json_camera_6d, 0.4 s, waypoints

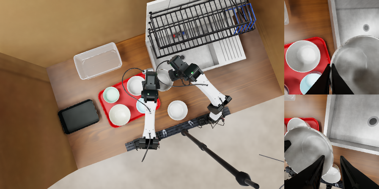R 190 -129 1080, -20 -6 98, 91 -39 16, 34. L 60 -86 1102, 9 -37 92, 98 -14 -15, 5. Camera 1306, -1 -5 -100
{"right": {"position": [0.190, -0.129, 1.080], "rotation": [-0.373, -0.918, -0.137, 0.906, -0.392, 0.159], "gripper": 0.034}, "left": {"position": [0.060, -0.086, 1.102], "rotation": [-0.188, -0.917, -0.351, 0.978, -0.142, -0.154], "gripper": 0.005}}

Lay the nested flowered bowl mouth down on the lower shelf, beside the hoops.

{"right": {"position": [0.190, -0.122, 1.099], "rotation": [-0.369, -0.919, -0.141, 0.906, -0.389, 0.165], "gripper": 0.034}, "left": {"position": [0.060, -0.086, 1.102], "rotation": [-0.188, -0.918, -0.350, 0.978, -0.142, -0.154], "gripper": 0.000}}
